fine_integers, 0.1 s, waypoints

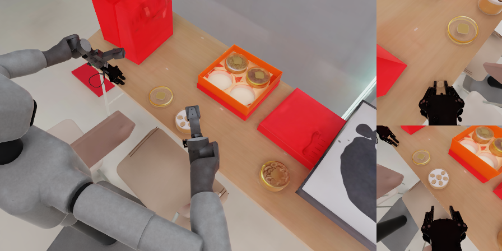R 415 -285 112, 48 32 -82, 57 -82 0, 50. L 595 212 13, 24 -48 -84, -89 -45 0, 24. Camera -52 -515 1096, 45 25 -86, 47 -88 0
41480,-28534,11190,-27081,-8454,-8626,4985,59517,21198,1349,23569,-14433,6875,2407

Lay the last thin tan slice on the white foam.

41500,-28576,11237,-27102,-8465,-8535,5030,59310,21345,1188,23599,-14433,6822,1923
